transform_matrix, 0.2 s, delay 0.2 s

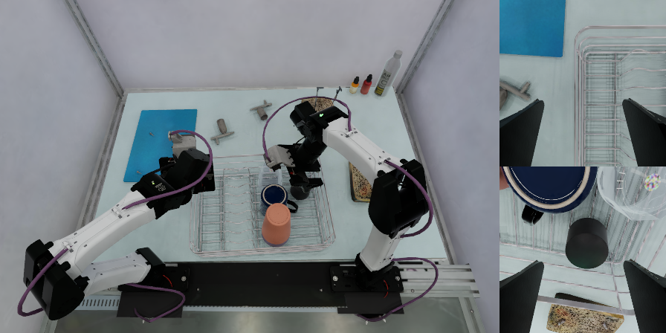R 273 -125 128, -14 37 -92, 96 26 -4, 86. L 251 190 167, 76 6 -64, 7 -100 -1, 86. Camera -177 1 952, 51 3 -86, 1 -100 -3
right matrix: -0.222 0.965 -0.140 0.273 0.893 0.259 0.369 -0.125 0.392 -0.043 -0.919 0.128; gripper: 0.086
left matrix: 0.643 0.072 0.763 0.251 0.038 -0.997 0.062 0.190 0.765 -0.011 -0.644 0.167; gripper: 0.086

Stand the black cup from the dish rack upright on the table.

right matrix: -0.223 0.968 -0.118 0.274 0.889 0.252 0.383 -0.128 0.401 -0.019 -0.916 0.086
left matrix: 0.642 0.072 0.763 0.251 0.038 -0.997 0.062 0.190 0.765 -0.011 -0.643 0.167
